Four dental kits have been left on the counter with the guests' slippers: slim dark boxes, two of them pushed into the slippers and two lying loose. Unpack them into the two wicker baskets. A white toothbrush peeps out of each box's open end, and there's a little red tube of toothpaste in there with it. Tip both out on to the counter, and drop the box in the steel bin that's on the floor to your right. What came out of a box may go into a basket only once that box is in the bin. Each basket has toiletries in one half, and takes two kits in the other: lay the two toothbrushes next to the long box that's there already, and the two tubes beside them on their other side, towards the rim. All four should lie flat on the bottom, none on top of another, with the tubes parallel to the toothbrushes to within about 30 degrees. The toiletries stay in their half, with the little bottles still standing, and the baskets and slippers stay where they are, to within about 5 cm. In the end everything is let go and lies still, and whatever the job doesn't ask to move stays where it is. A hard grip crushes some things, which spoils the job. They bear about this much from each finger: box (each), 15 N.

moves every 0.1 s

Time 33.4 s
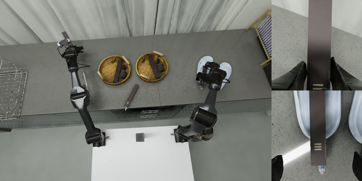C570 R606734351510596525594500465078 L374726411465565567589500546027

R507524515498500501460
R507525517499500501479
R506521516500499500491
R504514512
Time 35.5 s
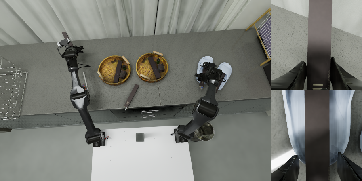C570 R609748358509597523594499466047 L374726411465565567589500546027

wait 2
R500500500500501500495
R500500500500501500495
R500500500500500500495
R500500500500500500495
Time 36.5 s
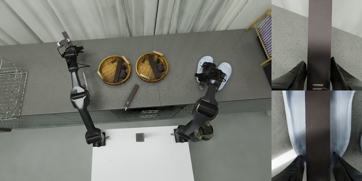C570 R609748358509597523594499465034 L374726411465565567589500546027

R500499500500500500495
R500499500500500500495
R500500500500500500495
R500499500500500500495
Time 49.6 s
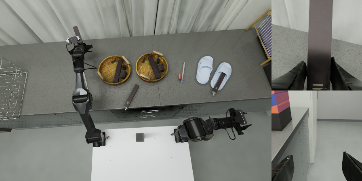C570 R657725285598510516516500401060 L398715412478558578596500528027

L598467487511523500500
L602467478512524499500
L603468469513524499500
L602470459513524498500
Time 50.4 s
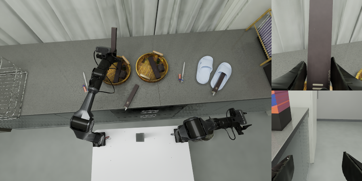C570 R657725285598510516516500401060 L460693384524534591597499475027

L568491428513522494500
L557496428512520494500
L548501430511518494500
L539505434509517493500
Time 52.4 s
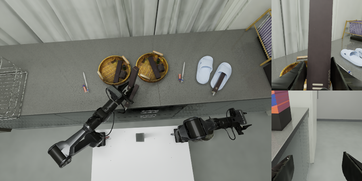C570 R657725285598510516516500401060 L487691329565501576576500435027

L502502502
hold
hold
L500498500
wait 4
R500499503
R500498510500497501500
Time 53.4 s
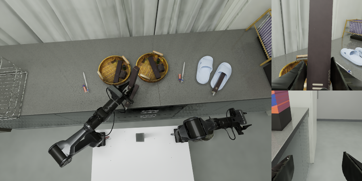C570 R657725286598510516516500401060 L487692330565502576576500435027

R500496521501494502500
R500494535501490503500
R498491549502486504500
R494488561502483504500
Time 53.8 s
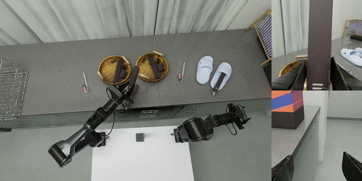C570 R657724297595512528528501404060 L487692330565502576576500435027

R487485571503480505500
R478482579503477506500
R468480587502474508500
R455477592502472509500
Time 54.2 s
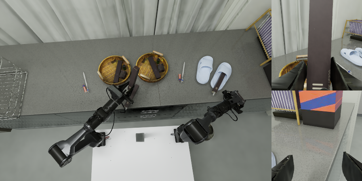C570 R649719324584517552552506415060 L487692330565502576576500435027

R441475594502469510500
R425472592501467510500
R409470588500464509500
R395467579500462510500
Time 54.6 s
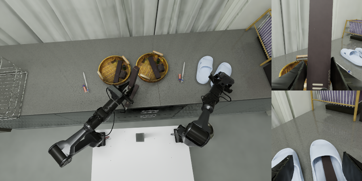C570 R624711354556524579579514440060 L487692330565502576576500435027

R382465568499461510500
R372463553497460510500
R364462536496459509500
R360462517496458508500
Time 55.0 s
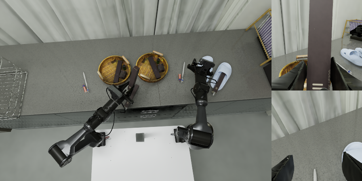C570 R583700371514531594596521480060 L487692330565502576576500435027

R360461498495458508500
R363461480495458507500
R371461464495459506500
R382463451495461504500
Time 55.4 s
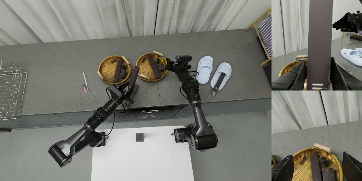C570 R540689366469535589594527522060 L487692330565502576576500435027

R394465441495462504500
R408467434495465503500
R422470431495467503500
R436473432495470502500
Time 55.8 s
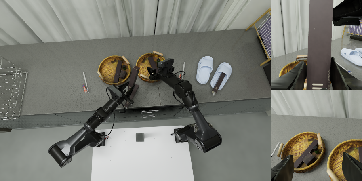C570 R511679348439537570579530553060 L487692330565502576576500435027

R449477436495474502500
R461481444496478501500
R472485454496483501500
R482490466497488501500
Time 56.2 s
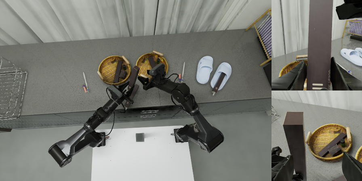C570 R500673333426539555567531568060 L487692330565502576576500435027

R490494477497492502500
R495496484498495502500
R496496487498496501500
R496497488498496501500
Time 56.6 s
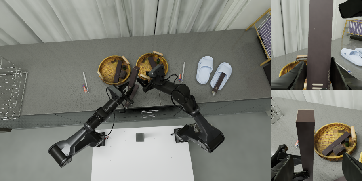C570 R499673331425538554565531569060 L487692330565502576576500435027

R497498489498496501500
R497498489498496501500
R497497490498497501500
R498497493
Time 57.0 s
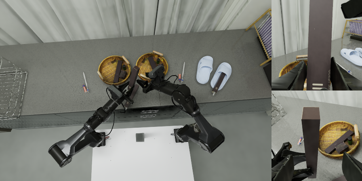C570 R498672329423539551563533570060 L487692330565502576576500435027

R499498496
hold
hold
hold
hold
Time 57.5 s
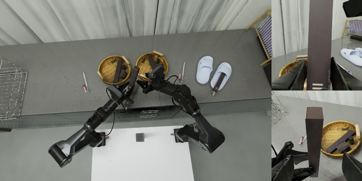C570 R498672329423539551563533570060 L487692330565502576576500435027

R491503504500500500476
R484505507500500500476
R481506511500500500486
R486506513
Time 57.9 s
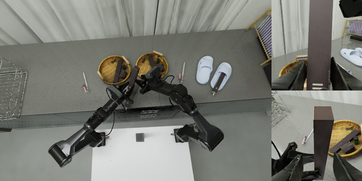C570 R494673328422539549561535571037 L487692330565502576576500435027

R489506513
R491504512
R491503512502502500500
R492503511502502500500
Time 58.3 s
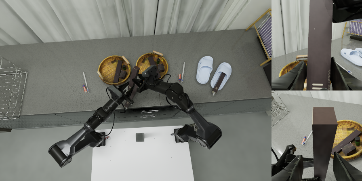C570 R491675330422540548562535571037 L487692330565502576576500435027

R493503511503502500500
R493502511503501500500
R493502511
R495502509
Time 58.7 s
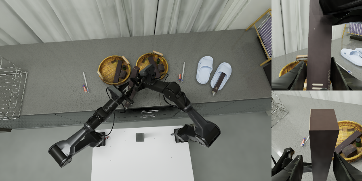C570 R488676332422540549562535570037 L487692330565502576576500435027

R497500506
R499498505
R500498504
R500498505
R500498505
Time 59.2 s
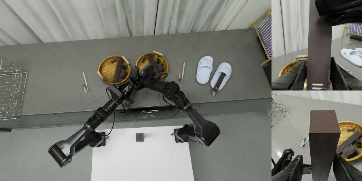C570 R488676333422539549562535571037 L487692330565502576576500435027

R500499504
R501499503
R501499502
hold
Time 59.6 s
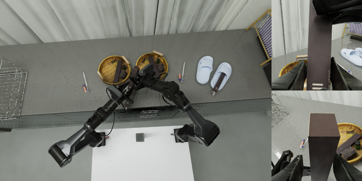C570 R487676334422539550562533571037 L487692330565502576576500435027

hold
hold
hold
R500500499500500500495
R500500499500500500495
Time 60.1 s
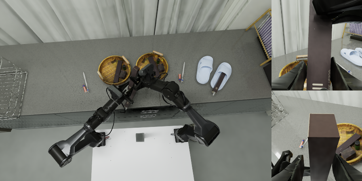C570 R488676334422539550562533571034 L487692330565502576576500435027

R500500500500500500495
R500500500499501501495
R500500500499500501495
R500500500499500500495
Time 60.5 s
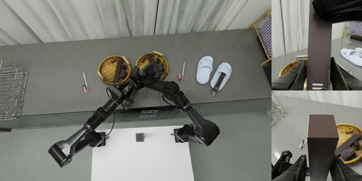C570 R488676334423538550562533571027 L487692330565502576576500435027

R500501499500500500495
R499501499499500500495
R500501499499500500495
R500501500500500500495
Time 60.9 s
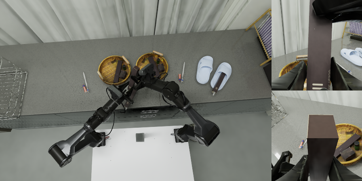C570 R488676334423538550562533571022 L487692330565502576576500435027

R500501500500500500495
R500501500500500500495
R500501500500500500495
R500501500500500500508
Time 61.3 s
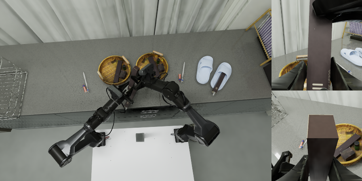C570 R488676334423538550562533571021 L487692330565502576576500435027

hold
hold
hold
L500500500500500500536
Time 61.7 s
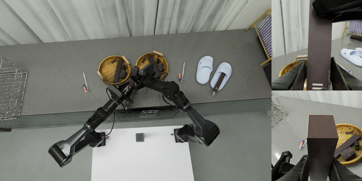C570 R488676334423538550562533571021 L487692330565502576576500435033

L500500500500500500536
L500500500500500500523
R500498499 L500500500501500500505
R500498499
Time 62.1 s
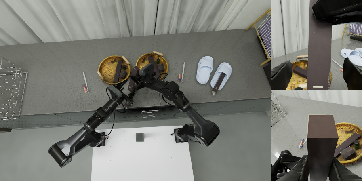C570 R488677334423539550563533571021 L487691330565501576576500435063

R500498499
R500498500
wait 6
R502499502
R507501507500503499500
R513504515500505498500
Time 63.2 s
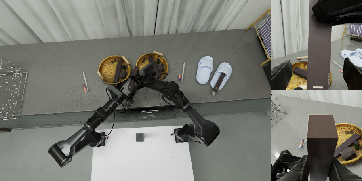C570 R488676335423539551563533570021 L487691330565501576576500435063

R523507525499509498500
R533510534499513496500
R542514540499516495500
R552519544498518494500
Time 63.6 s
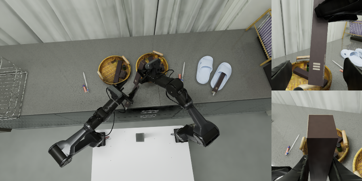C570 R499677345432539562573531561021 L487691330565501576576500435063

R563523548497521493500
R574526549496523492500
R584527546495525492500
R594528541494527491500
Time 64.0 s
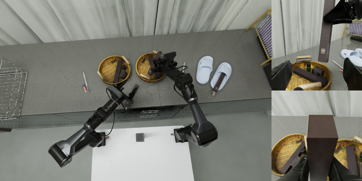C570 R523682362453544577588528538021 L487691330565501576576500435063

R603529534493529491500
R611531526492530491500
R618532516491531492500
R623532504490532494500
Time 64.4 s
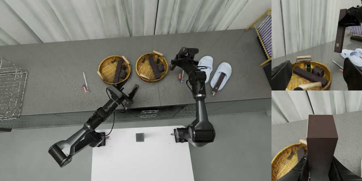C570 R559688372486550586598522504021 L487691330565501576576500435063

R626532490489532494500
R627531476489533495500
R624531463488533496500
R619531450488533497500
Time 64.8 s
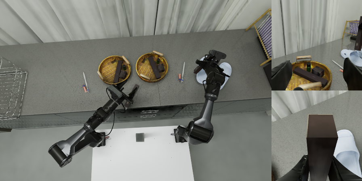C570 R601695366521556580592516465021 L487691330565501576576500435063

R612530438488532498500
R604530427488532500500
R595529418488531501500
R584529411488530503500
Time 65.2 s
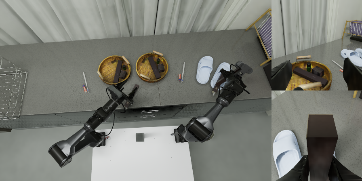C570 R636701344549561562573510433021 L487691330565501576576500435063

R572528407489529504500
R559527405489528505500
R547526405490526505500
R537525408491525506500
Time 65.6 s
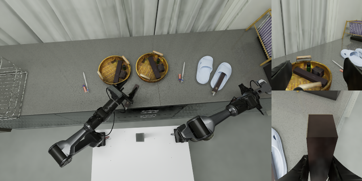C570 R657706316564566539548505412021 L487691330565501576576500435063

R527525412492523507500
R519523419493520507500
R511522427494518507500
R505521437495515507500
